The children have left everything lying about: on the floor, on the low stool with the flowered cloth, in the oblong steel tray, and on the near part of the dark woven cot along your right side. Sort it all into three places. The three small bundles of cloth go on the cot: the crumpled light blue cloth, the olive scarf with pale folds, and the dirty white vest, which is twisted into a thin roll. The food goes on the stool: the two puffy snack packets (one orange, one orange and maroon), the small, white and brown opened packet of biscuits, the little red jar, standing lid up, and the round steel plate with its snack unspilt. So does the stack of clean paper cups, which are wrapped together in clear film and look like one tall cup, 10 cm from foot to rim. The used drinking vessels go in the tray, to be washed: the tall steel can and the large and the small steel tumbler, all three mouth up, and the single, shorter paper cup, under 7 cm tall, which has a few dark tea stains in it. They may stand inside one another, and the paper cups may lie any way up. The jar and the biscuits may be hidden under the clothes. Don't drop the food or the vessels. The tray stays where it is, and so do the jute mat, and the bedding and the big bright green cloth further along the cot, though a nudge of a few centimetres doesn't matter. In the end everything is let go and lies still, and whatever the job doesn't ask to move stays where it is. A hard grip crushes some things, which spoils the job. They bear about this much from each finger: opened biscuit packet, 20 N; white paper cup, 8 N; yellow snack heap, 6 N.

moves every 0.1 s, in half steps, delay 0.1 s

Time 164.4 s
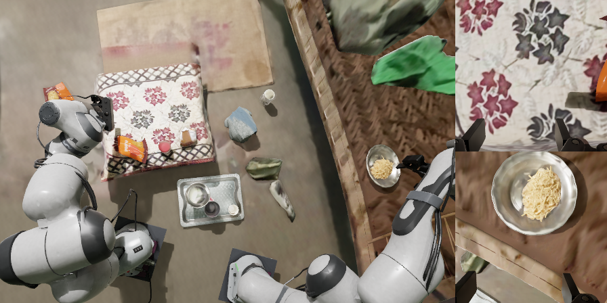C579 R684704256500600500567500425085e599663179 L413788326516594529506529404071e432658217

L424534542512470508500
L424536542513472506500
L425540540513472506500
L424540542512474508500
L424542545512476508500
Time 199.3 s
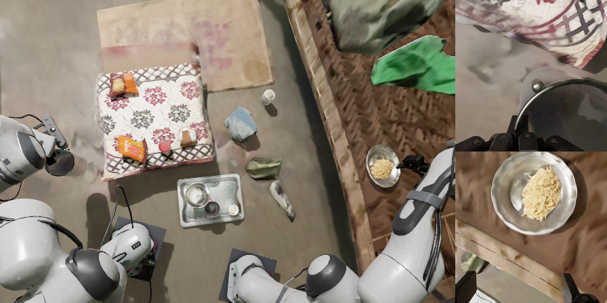C579 R684704256500600500567500425085e599663179 L381766280502600494553494415005e440653191

L610464501501494496496
L610466501500494494496
L615468499500496494496
L616470500500496494496
L615472499501496496496
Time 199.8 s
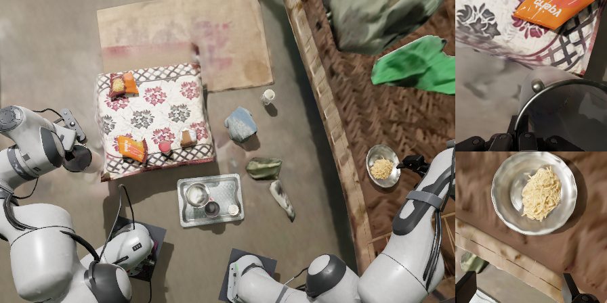C579 R684704256500600500567500425085e599663179 L400760284502600494555494416005e445653184

L613476498501496496496
L613478498501494496496e522506452
L613480495501494493496e518508454
L613480495501494493496
L613482492500496494496
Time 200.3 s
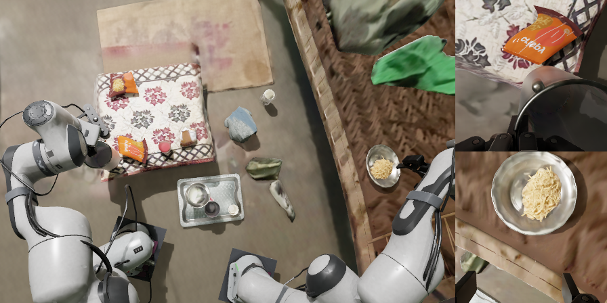C579 R684704256500600500567500425085e599663179 L416757287502600494556494417005e448654180

L613482492500496494496
L613484492500494494496
L611486491500494494496
L610488489500494494496
L610488489500494494496
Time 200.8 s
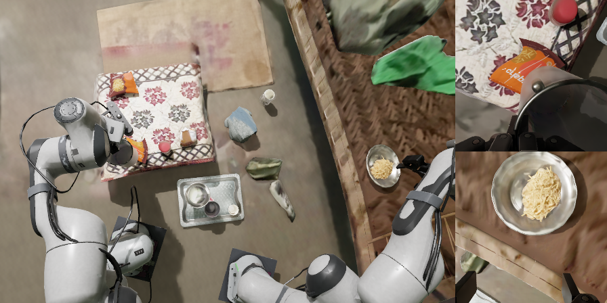C579 R684704256500600500567500425085e599663179 L436754289502600495558494419005e450655177

L611490488500494494496
L610490487498494496496
L610490487498494496496
L608490488498494496496
L608490488500494494496
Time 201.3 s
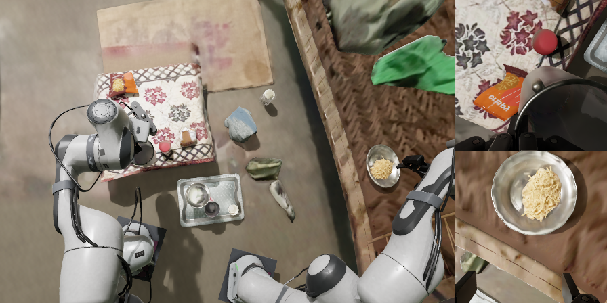C579 R684704256500600500567500425085e599663179 L453754289502600495559495420005e451655175

L608490488500494494496
L608492488498494493496e500500497
L608494488498494493496e497500503
L610498489498494493496
L611504491497494494496
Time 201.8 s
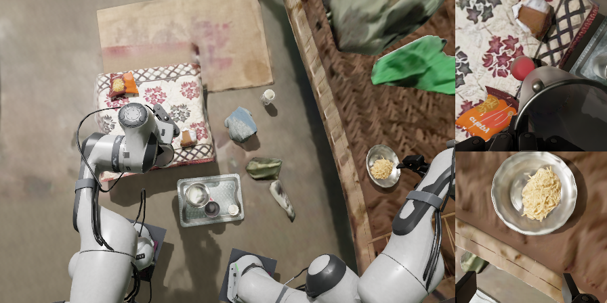C579 R684704256500600500567500425085e599663179 L473754287502600496561495421005e452655175

L613508492497494494496
L612510494498492493496
L612512494498492493496
L610514492500492492496
L611518488500492492496
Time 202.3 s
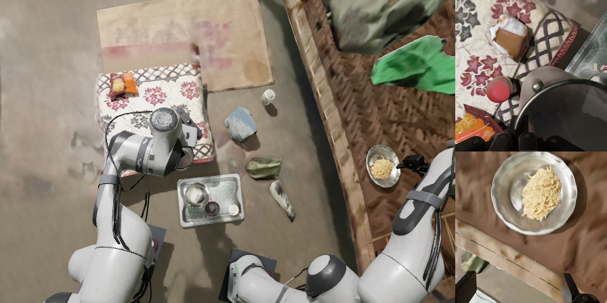C579 R684704256500600500567500425085e599663179 L489756284501600495564495423005e453655177

L611520485500494492496
L610522481498494493496
L608524480498492493496
L605528477498492493496
L605530474500492492496
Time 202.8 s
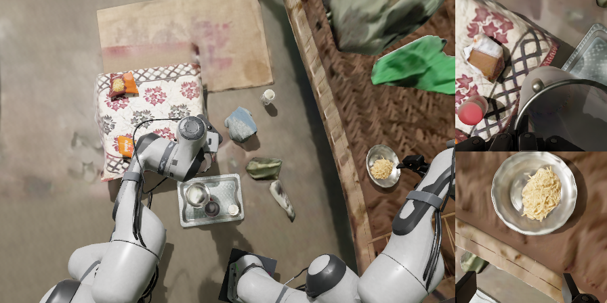C579 R684704256500600500567500425085e599663179 L508761280501600496566496425005e454655181

L601534470500492492496
L599536466497492492496
L593540460497492492496
L590544458497492492496
L584548455498494493496
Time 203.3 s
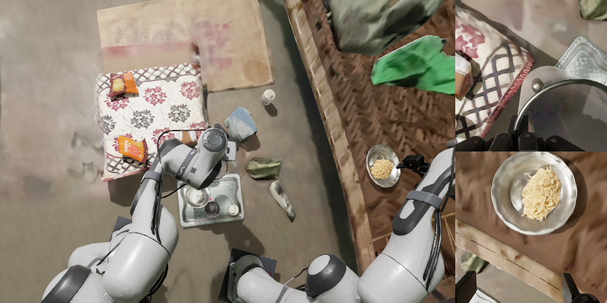C579 R684704256500600500567500425085e599663179 L523768273503600496568495427005e456654186

L579552453498494493496
L568558449498494496496
L559564448500494497496
L549570447500494497496
L544572446500494497496
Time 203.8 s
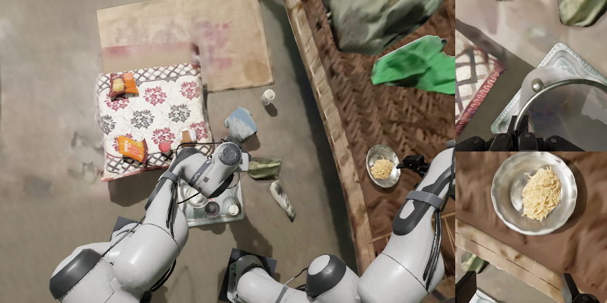C579 R684704256500600500567500425085e599663179 L534777264504600495570494429005e457655192

L536576446500494497496
L531578445500494497496
L524582447
L522584447
L516588453
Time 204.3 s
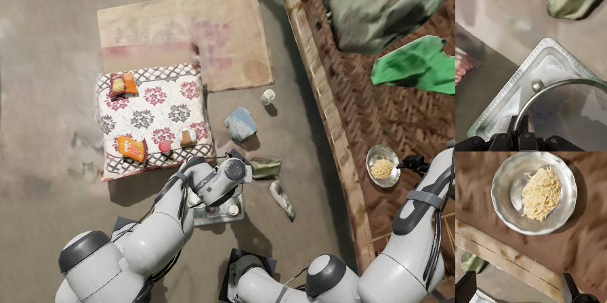C579 R684704256500600500567500425085e599663179 L539791254503600496571494430005e458656202

L514586458
L511566470
L509560481498498496496
L510552492
L508548497
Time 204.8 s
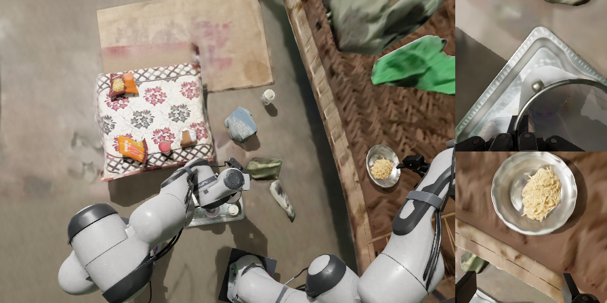C579 R684704256500600500567500425085e599663179 L539804249503600495571495430005e459659214

L508536497
L508530497
L508524500
L510520501
L511518502
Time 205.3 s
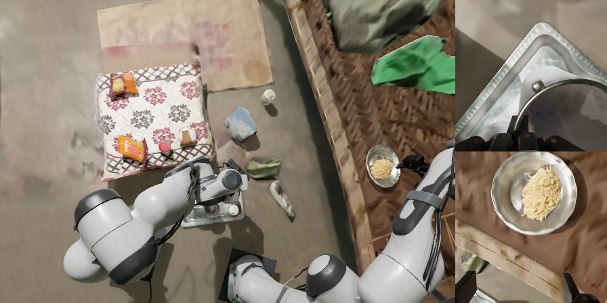C579 R684704256500600500567500425085e599663179 L539811248503600495571494430005e460662222

L511512502
L511512502
L511512502
L511510502
L511506502
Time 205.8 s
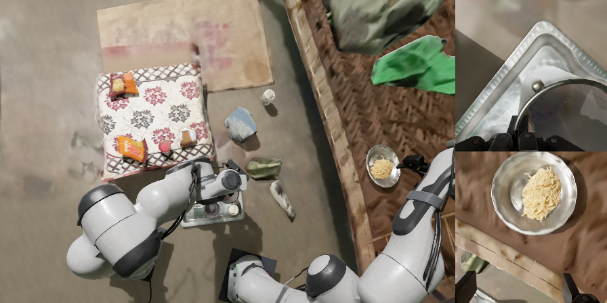C579 R684704256500600500567500425085e599663179 L539814248503600495571494430005e461664224

L511502502
L511498502501496496524
L511498502501498496524
L507498501501498496521
L501500499501498499512e507498490
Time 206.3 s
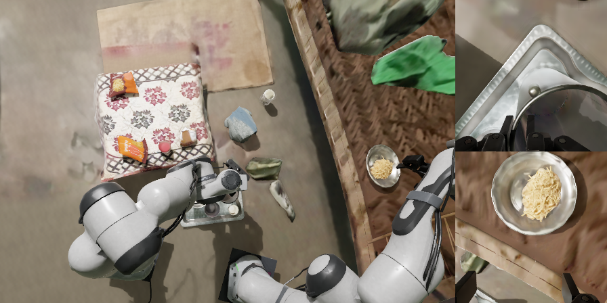C579 R684704256500600500567500425085e599663179 L541814249505600495571493430026e462664225

hold
L494502497
L496498496
L494498497
L496496499
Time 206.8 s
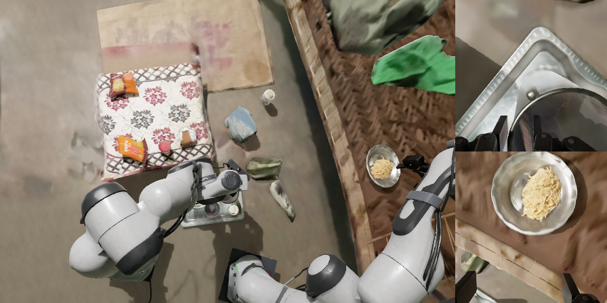C579 R684704256500600500567500425085e599663179 L541815249505600496572493431029e463664225

L496496499
L496498499
L494498500
L494498500
L496498499
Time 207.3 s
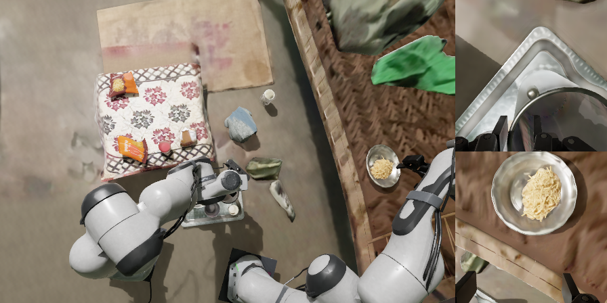C579 R684704256500600500567500425085e599663179 L540814248505600496573493432029e463664224

hold
hold
hold
hold
hold
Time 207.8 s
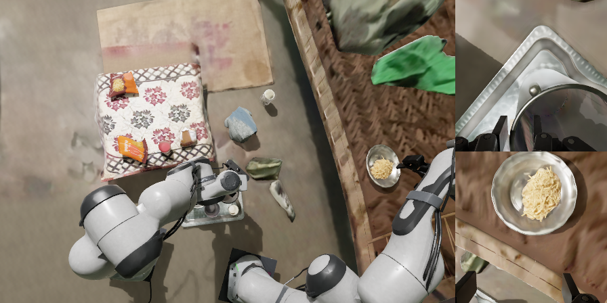C579 R684704256500600500567500425085e599663179 L540814248505600496572493431029e462663223

R504506496502504504460 L501492501
R509512490505508507460 L501482501
R524522476513518515460 L499452501
R535530464521526525462 L496426504
R542528460525530526472 L482406508500500503540
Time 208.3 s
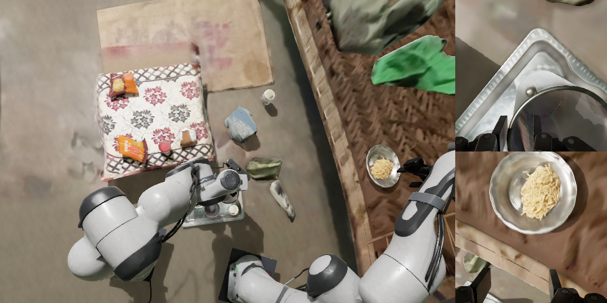C579 R686706253494600503562506422051e600663178 L542810248508600494572490431029e461662219

R544526461527530524483 L468398511502500507540
R536520473524526519493 L461406510503500508540
R533516479526528519500 L441418511503494511540
R533516479531532520500 L426428513505486513538
R536518473535536521500 L412438517503482514528
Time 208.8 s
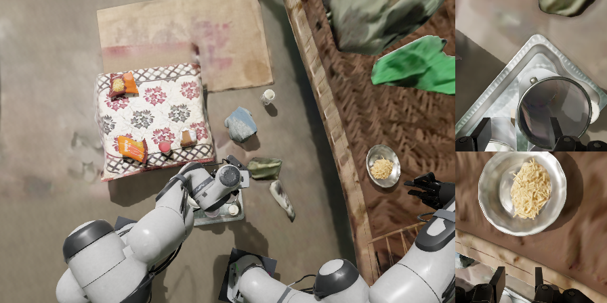C579 R694711245481596522543528414033e604663173 L536793251508600495576491435075e458656197

R538518467536538522500 L403442520502478515519
R535518464539538522500 L400444520501476517509
R531518466541538521500 L402446519498474517500
R528522472542538517500 L404448516496472516500
R526526475542538517500 L406450511495472514500
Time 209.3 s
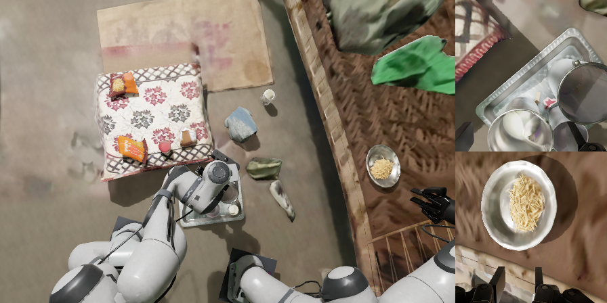C579 R702715239477586545520550416033e606662168 L522785255502600496584497446089e456655180

R523534478542536514500 L407452510494470516500
R522540479544536511500 L406454509494468516500
R518548486544534508500 L406456509495464514500
R512554490543534507500 L404456507494462513500
R503546497536528503500 L403458506495462512500
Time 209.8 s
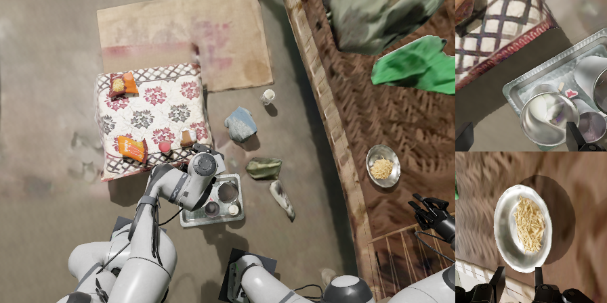C579 R709725236483570570496570429033e604661163 L506777259497600495593501463089e454657169

R496534502527522500500 L403458506495462512500
R492512503518514498500 L403458506496462510500
R492494503511508497500 L402458503498460509500
R494484503507504495500 L400458503498460509500
R496480504507504495500 L400458500499462507500
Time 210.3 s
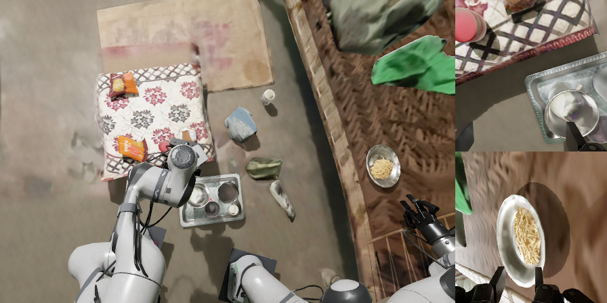C579 R709731236487562577489576437033e602660161 L490769262497600494599502484089e454660161

R499482504505502494500 L398458499500462506500
R499486504504502496500 L397458498500462506500
R497490503 L394460495502464507500
R497494500 L392460494502464507500
L392460491502466507500
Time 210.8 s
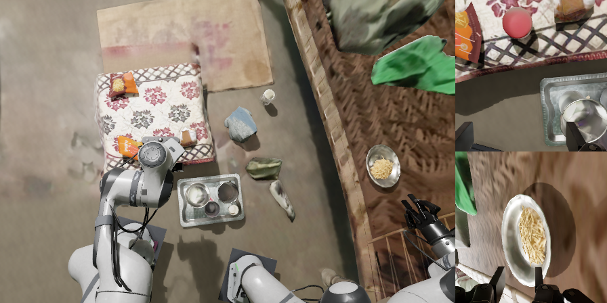C579 R708729237489561578490578438033e601659161 L474762264501600497600499504089e454664152

L391460489502468507500
L392462488502474507500
L397466485500480508500
L416474483498488509500
L427478485495494509500
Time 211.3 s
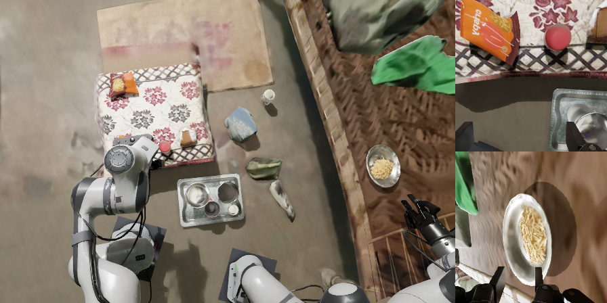C579 R708729237489561579490578438033e600659160 L459755265503600502598496518089e455668145

L434482486495496509500
L439484487493496507500
L443486488493498507500
L448488488492498509500
L455492486492498509500
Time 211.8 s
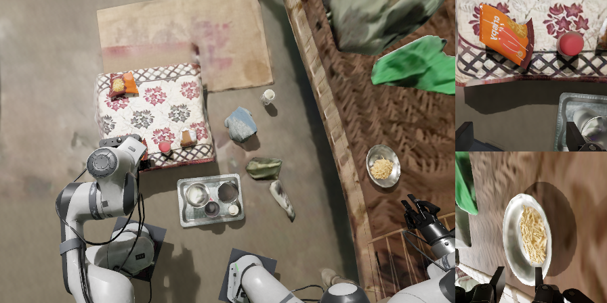C579 R708729237489561579490578438033e600659160 L452752265504600504598496519089e456670143

L458492486490498508500
L457490488490498508500
L454488488489498509500
L457488488489498509500
L464490489489498509500
